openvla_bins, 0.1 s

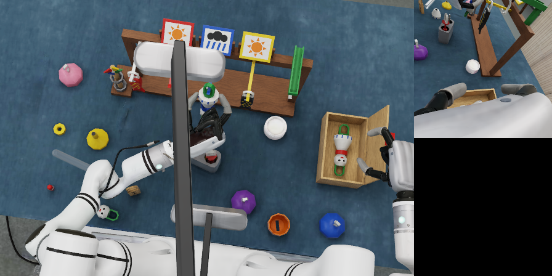R 356 23 1150, -65 -34 68, 34 -93 -15, 52, tips -3 86 134, -15 131 153, -14 79 81, -30 80 71, -46 83 61. L 2 -94 1193, 9 -99 10, 100 9 2, 45, tips 1 85 130, 20 127 149, 18 80 81, 34 81 71, 54 79 71. Camera 1354, 0 -26 -97

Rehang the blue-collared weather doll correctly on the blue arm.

128 128 128 128 128 128 150 128 128 128 128 128 128 128 128 128 128 128 128 128 128 128 128 127 130 128 128 128 0 128 128 128 128 128 128 128 128 128 128 128 128 128 128 128
